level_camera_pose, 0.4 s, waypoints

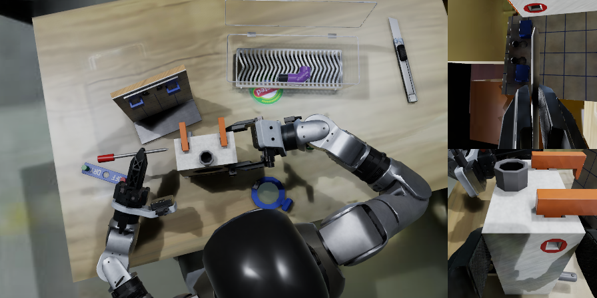R 8 818 138, -96 26 -13, -14 0 99, 60. L -152 814 129, 25 -25 94, -3 96 26, 6. Camera 931, 0 99 17, 100 0 0
R502705285404526487486500599060 L462704282525475594497596526006

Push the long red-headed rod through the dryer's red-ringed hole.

R502705285404526487486500599019 L465703282526476594497597526000
